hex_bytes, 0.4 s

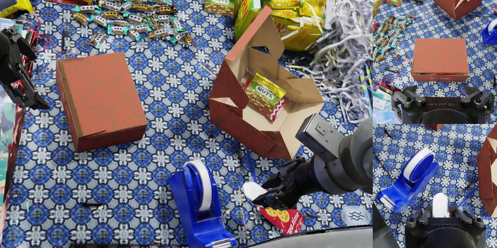R 336 766 309, -20 97 14, 54 -1 84, 34. L -65 723 455, 49 85 17, 34 0 -94, 101. Camera 855, 22 85 48, 97 -25 0

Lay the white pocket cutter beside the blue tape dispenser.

8077FBB187FE8017FDB3A800800800800800800000
